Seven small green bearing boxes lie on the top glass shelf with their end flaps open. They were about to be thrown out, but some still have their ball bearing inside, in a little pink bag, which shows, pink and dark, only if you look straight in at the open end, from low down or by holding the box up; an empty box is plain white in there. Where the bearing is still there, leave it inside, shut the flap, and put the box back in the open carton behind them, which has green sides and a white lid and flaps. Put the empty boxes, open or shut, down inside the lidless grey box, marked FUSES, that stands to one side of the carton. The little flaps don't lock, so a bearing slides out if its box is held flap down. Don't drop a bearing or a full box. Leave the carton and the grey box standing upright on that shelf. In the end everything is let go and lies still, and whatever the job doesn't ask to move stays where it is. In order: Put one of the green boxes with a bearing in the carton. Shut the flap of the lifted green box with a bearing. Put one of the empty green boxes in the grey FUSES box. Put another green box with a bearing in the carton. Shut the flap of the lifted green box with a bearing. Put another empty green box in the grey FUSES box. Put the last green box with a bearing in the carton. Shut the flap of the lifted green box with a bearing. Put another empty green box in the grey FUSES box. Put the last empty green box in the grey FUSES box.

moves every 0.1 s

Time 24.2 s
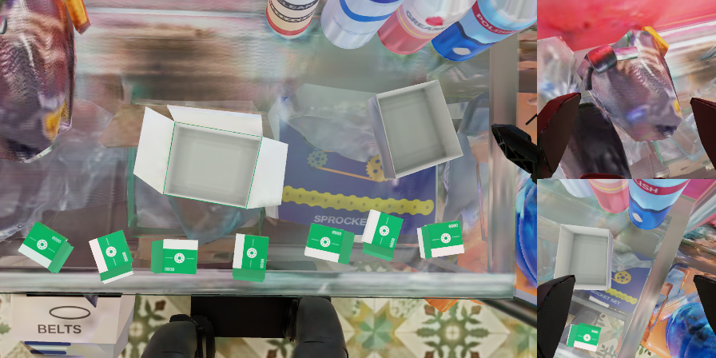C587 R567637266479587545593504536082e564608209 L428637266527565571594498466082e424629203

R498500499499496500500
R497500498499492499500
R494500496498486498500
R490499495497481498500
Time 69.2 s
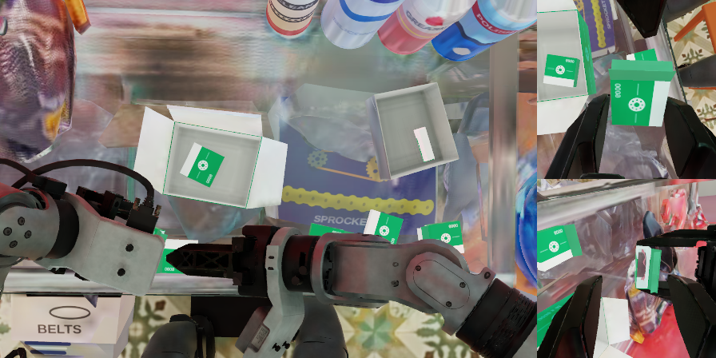C587 R485648233414551500450415515044e562607211 L475653235545588484467500406038e429603205

R499498499
hold
hold
hold
hold
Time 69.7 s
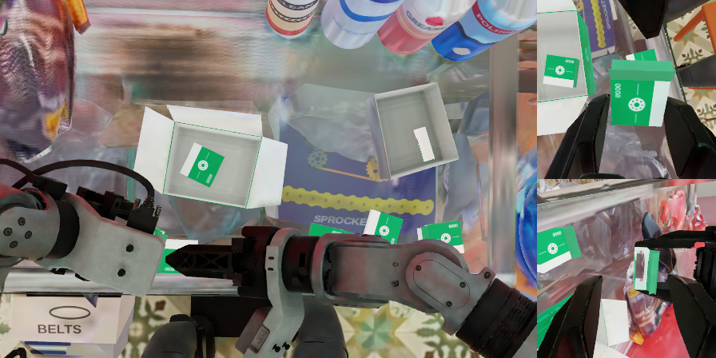C587 R485648233413550499450415516044e561608211 L475653235545588484466500406038e429603205

R496500501
R494501503
R489502506
R486503508
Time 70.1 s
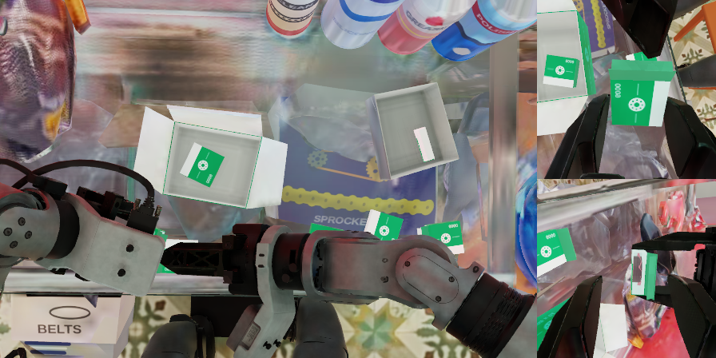C587 R482648234413550498451415516044e560608212 L475653235545588484466500406038e429603205

R487503508
R490502508
R497503505
R501505502
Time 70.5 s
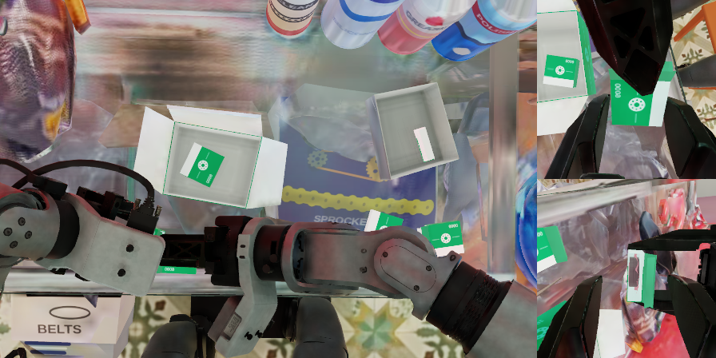C587 R479649235413549498451414517044e557609215 L475653235545588484466500406038e429603205

R506506499
R508507498
R509508497
R508508496
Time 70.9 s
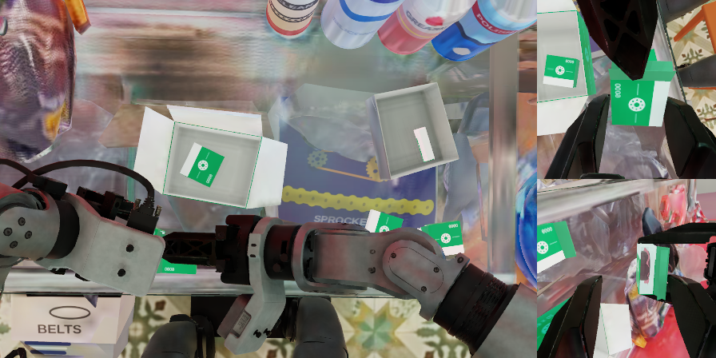C587 R481651236413549500452414517044e559610214 L475653235545588484466500406038e429603205

R507509497
R507510497
R504509498
R501509499
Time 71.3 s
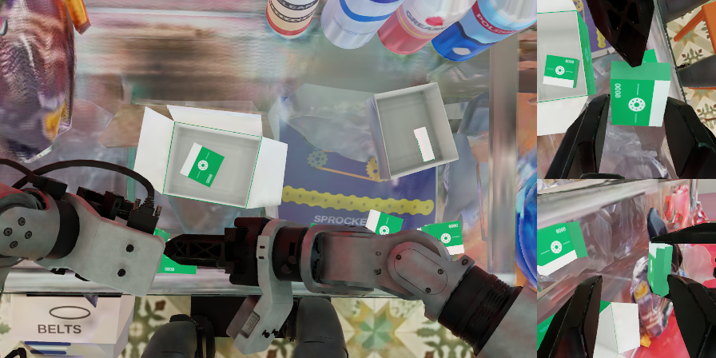C587 R483653235413549500452414517044e559611213 L475653235545588484466500406038e429603205

R497508501
R495507502
R495505502
R496504503
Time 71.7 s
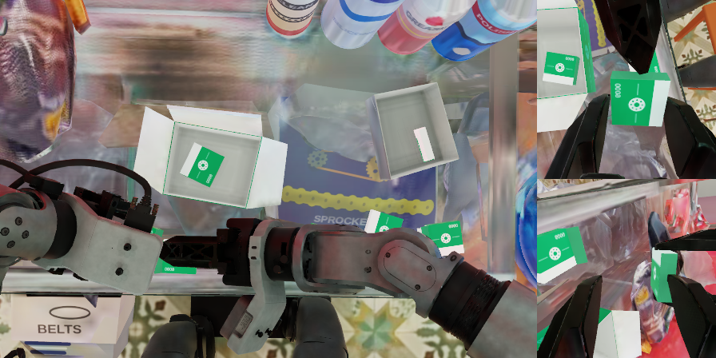C587 R481654234413549498452414517044e558612214 L474653235545588484468499405038e429603205

R497504501
R498503501 L502499500
R501499500 L503498500
R503495499 L503498500
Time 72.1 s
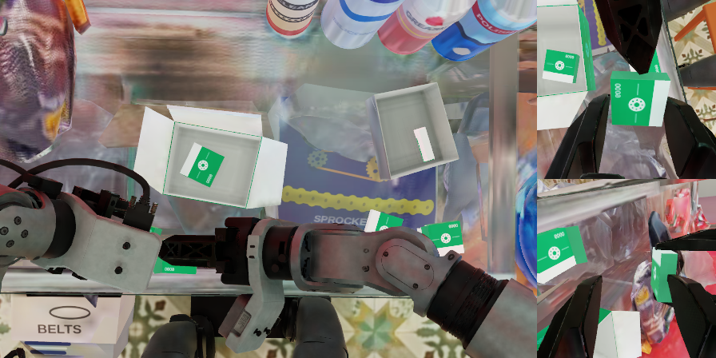C587 R481655235413549499451414516044e558612214 L474653235545588485468500405038e429603205

R506487497 L503498500
R508481497 L501499499
R507481495
R505485495
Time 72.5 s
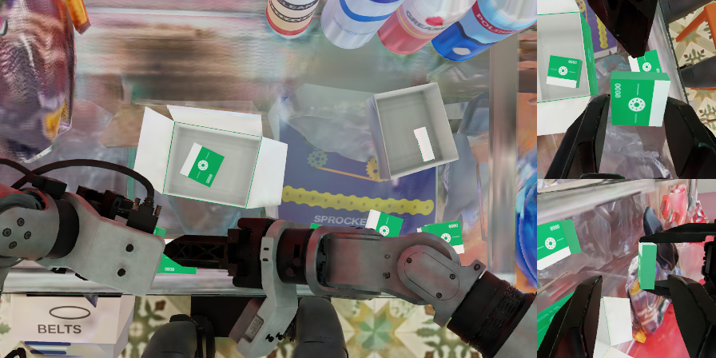C587 R484649235413550500451414517044e560609212 L475653235545588485467501406038e429603205

R502492497
R501496498
R500498499
R500498499
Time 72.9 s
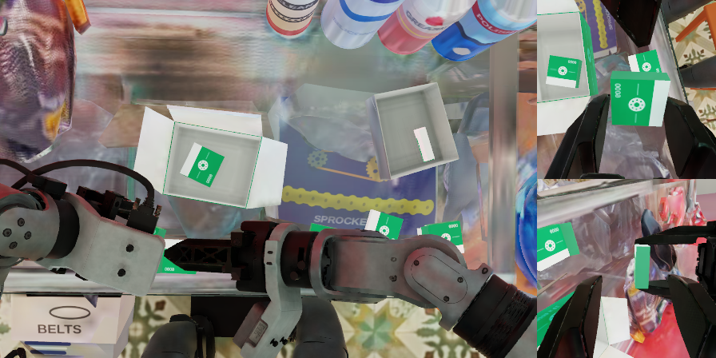C587 R484648234413550500451415517044e561608211 L475653235545588485467501406038e429603205

hold
hold
hold
hold
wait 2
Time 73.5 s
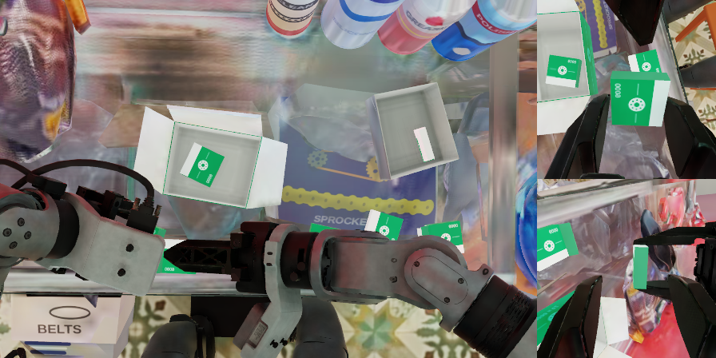C587 R484648234413550500451414517044e561607211 L475653235545588485467501406038e429603205

hold
R504500501500500496500 L502500504502498503490
R508500501500500493500 L505501508504497506490
R519501501500501486500 L511502519507494511490
R529504501500501481500 L516502527510492515490
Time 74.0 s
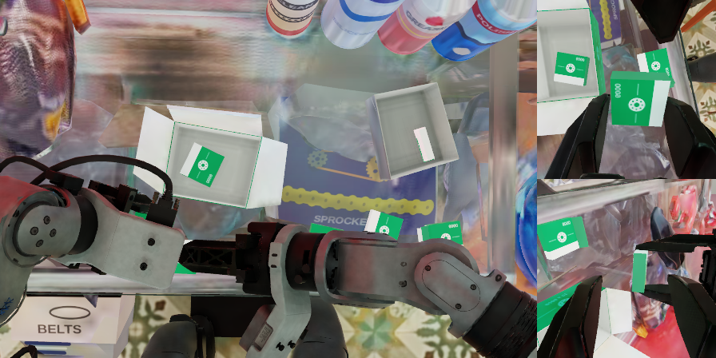C587 R488647235419559501442420515044e562605209 L478653238537592490469502405038e433601208

R537505501499502480506 L518504534511491516490
R541506501498502481506 L518505536510490514490
R536506502498502485500 L514505531508491511490
R536507501498501485500 L510506527508492510490
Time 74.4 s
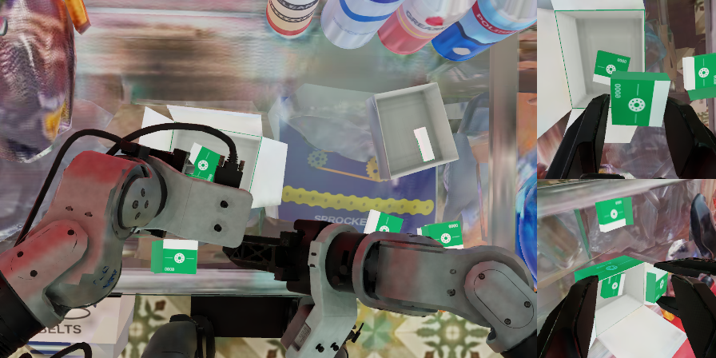C587 R502647236434575502426434516050e565601205 L485655248519598502475507403038e447598216

R539508502498501484500 L508509524508492511490
R538508503498502485500 L507510521508493511490
R538511502498502485500 L503509519508493510490
R540514502498503483500 L501508516507493509490
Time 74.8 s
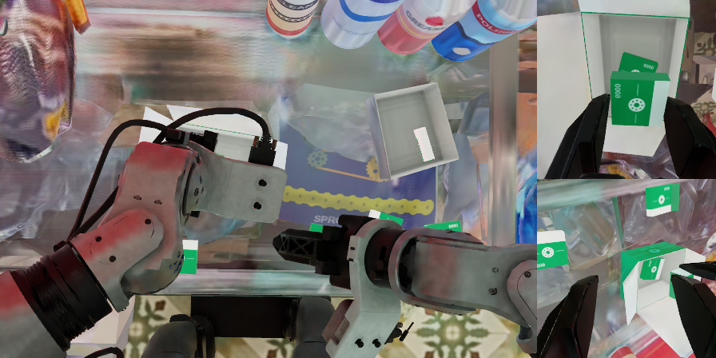C587 R514650237448586503416449517050e566600202 L489659253507599510479511403038e456599219

R535513502498502485500 L500507513505495508490
R536518503498502483500 L497509509504496505490
R538522503498503481500 L495511506503497502490
R531520503498503484500 L496510503
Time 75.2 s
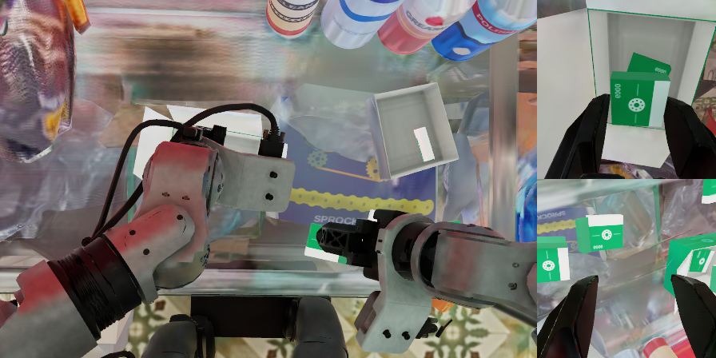C587 R526654237465594502408465520050e567600202 L489663255501599513482513403038e460601221

R527520502498503484500 L497510501
R525520502498503484500 L497510501
R523520501498503484500 L497510500
R516515500498502489500 L498507501
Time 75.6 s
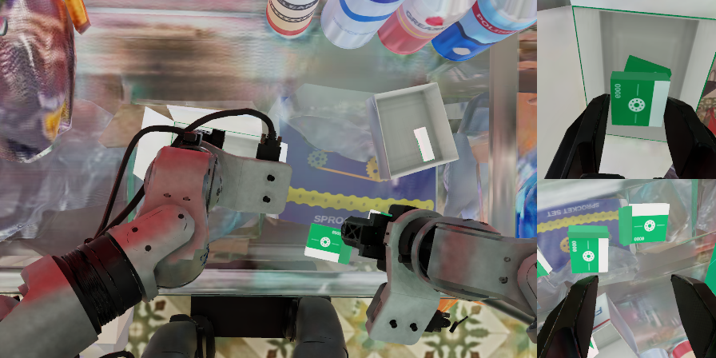C587 R533659238480598502405480523050e566600202 L488667255500599514481514403038e459603221

R515514500498502490500 L498505501
R514513499497502490500 L498505501
R514513499497501489500 L499506500e497507502
R513512499498501490500 L498505501e497507502
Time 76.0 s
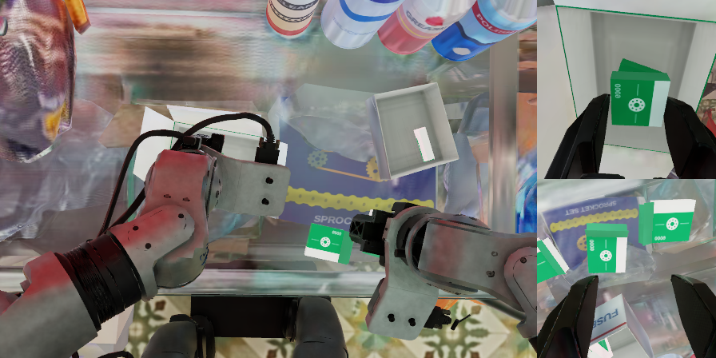C587 R536662238488599501404488524050e565600203 L488669254501599513482513402038e459604222

R511510500498501492500 L499503502
R511510499498501492500 L498501504
R511510499498502492500e500506504 L498502504
R511509500499502492500 L498501504
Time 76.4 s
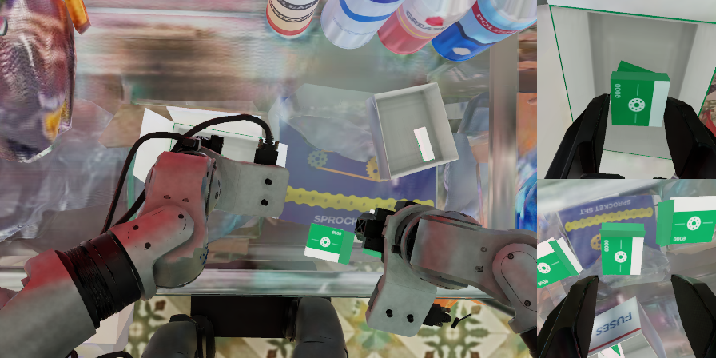C587 R539665238497600499404497527050e565601205 L488670253501599512483512402038e458605222

R506505501500500495500 L498500504502500501514
R505502502500500496500 L499500503502500501505
R504503500 L499500503
R503503501 L499500503
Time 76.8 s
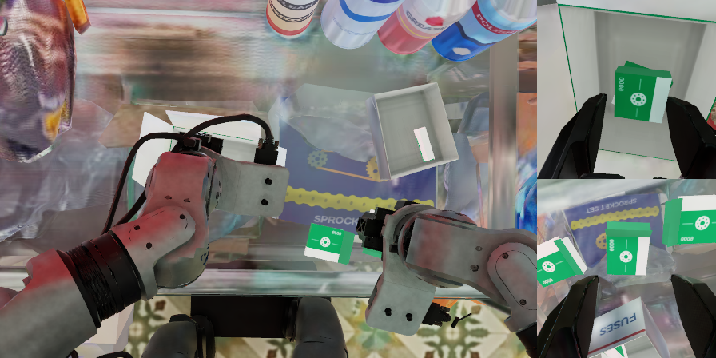C587 R539665238500600499404500526050e565601205 L488670254501599513483513402043e458606222

R503503501 L499500503
R503503500 L499500503
R504503500 L499499503
R504503500 L499499503
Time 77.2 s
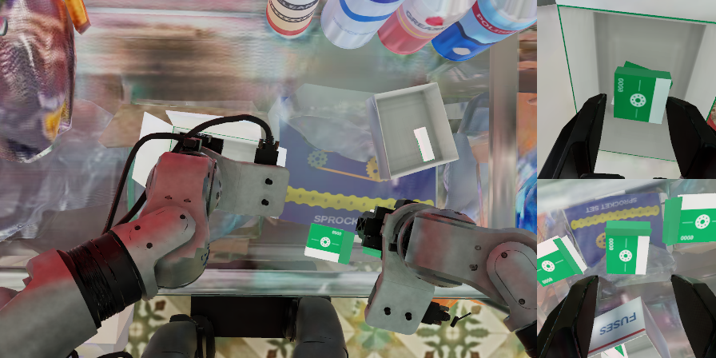C587 R539665238500600499404500527050e565601205 L488670254501599513483513402043e458606222

R504503500 L499499503
R504503500 L499499503
R504503500 L499499503
R504503500 L499499503
R504503500 L499499503
R504503500 L499500502
R503502500
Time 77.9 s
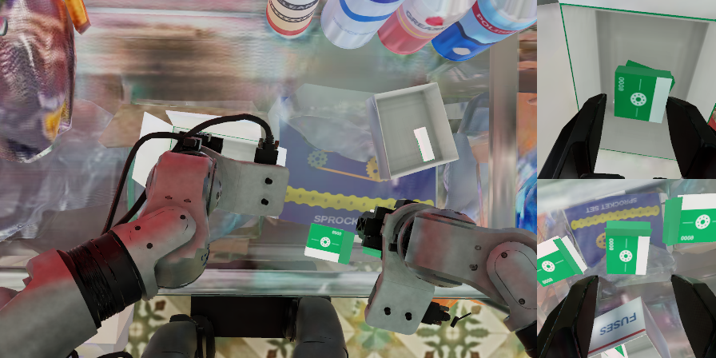C587 R539665238500600499404500527050e565601205 L488670254500599514482514403043e458606222

R503502500
R503502500
R503502500
R503502500
R502502500
R502502500
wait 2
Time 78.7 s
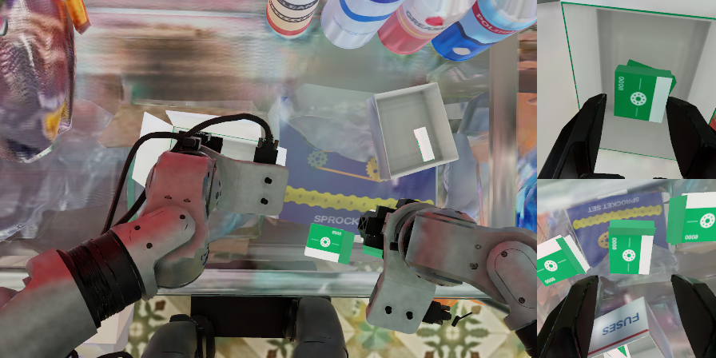C587 R540665238501600499404501527050e565602205 L488670254500599514482514403043e458605222

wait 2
R501507500 L500494501
R501512500500501500500 L500488502
R501521500 L501477503
R501525500 L501470503
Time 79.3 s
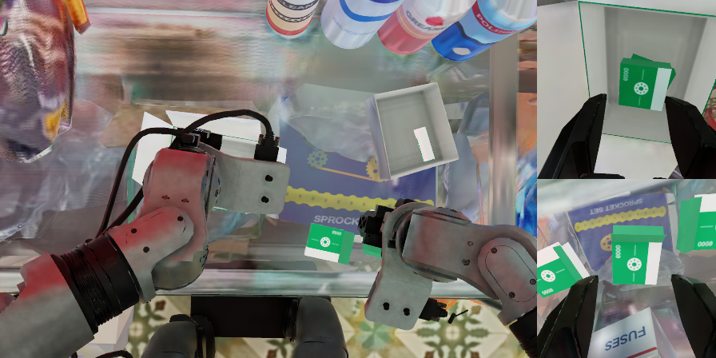C587 R541671238502600498404502528050e565603206 L488665255500599514482514403043e458603221

R500523500 L502474501502504498500
R500518501 L502481499504507497500
R499510501 L506487493508513495500
R500505501 L511487490511517493500
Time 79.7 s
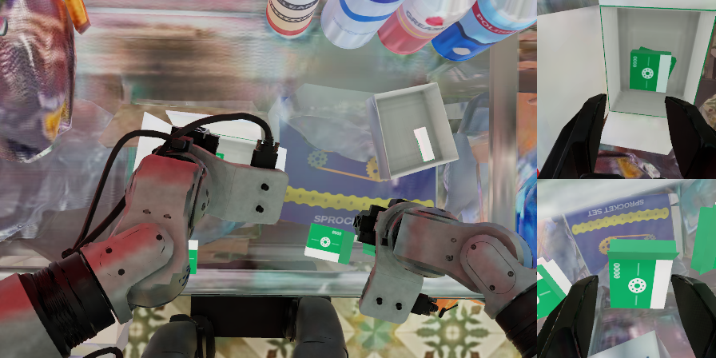C587 R541677238502600498404502528050e564606208 L488658255506598521476522405043e454599219

L515486484512519492500
L519486480512520491500
R499501500500500500477 L521486476512520490500
R500501499500500500477 L522486475511520489500
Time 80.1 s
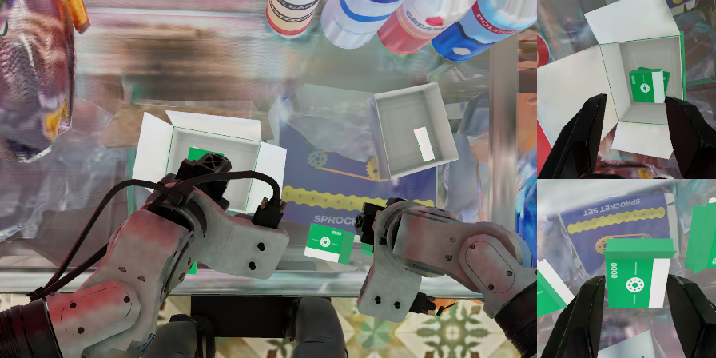C587 R540677239500600499404500528039e564606208 L493654249523592532460539417043e446597215

R501501499500500499487 L523486474511520488500
R501501498500500499490 L523486474510520488500
R502494498500500499490 L522487474510520487500e482508494
R501488498499500500490 L522488475509520487500e482511495
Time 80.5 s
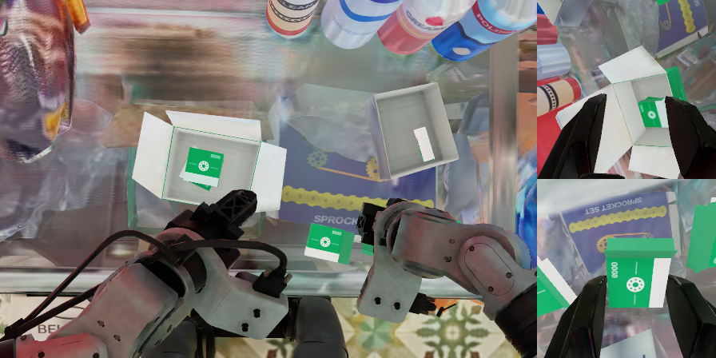C587 R541676239502600500404502528038e564605207 L499649242544583536452555432043e439598211

R501474499 L519492478508518487500
R498463499 L518494480507517488500
R498464499 L513497483505514490500
R495467498498503502490 L513498483504515489500
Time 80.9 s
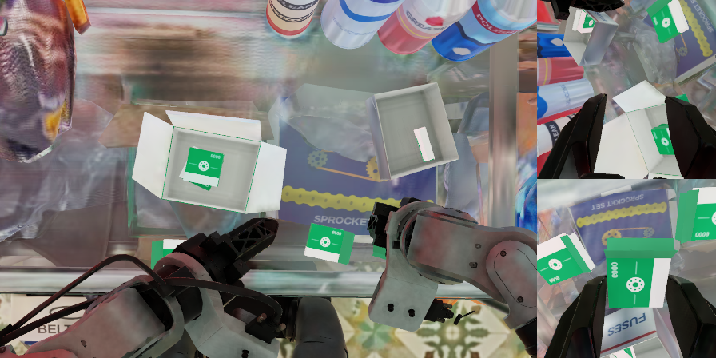C587 R542665239503600499404503528038e565601205 L504647236561572533450568446043e434602210

R494468498496505503490 L513499483504516487500
R487473498492510505490 L513500483503518485500
R482480497488514507490 L512499483503519485500
R475487496486517508490 L510498485503518484500
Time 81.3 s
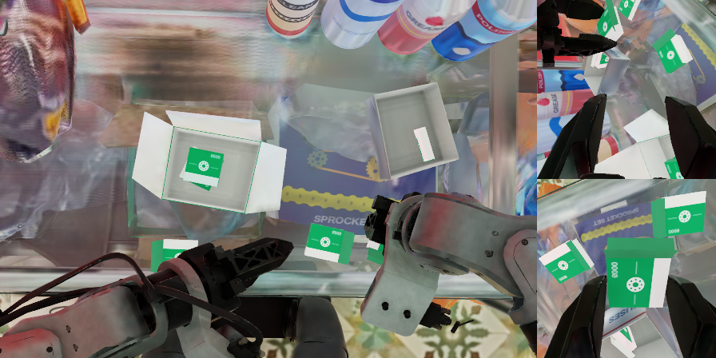C587 R538658238499599489408503539038e563599206 L508647232578558523454578458043e430607208

R470489497486518510490 L509498487502517484500
R479492498491513507490 L506499490501512490500
R480493499492512507490 L505498492500509493500
R480495498492512507490 L504499492499508494500
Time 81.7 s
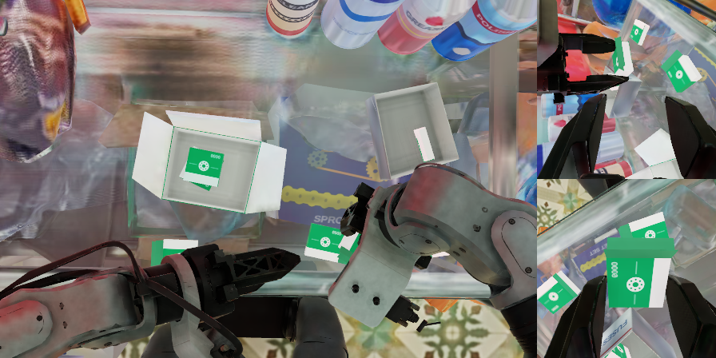C587 R530656237489597478415502553038e559599209 L510647230587547513459585466043e429611208

R481495499492512507490e490494505 L503500494498506494500
R484496499492512508490e492495504 L502500495499504496500
R486496499493511508490 L502500495499503497500
R487498499493511508490 L502501495498503498500
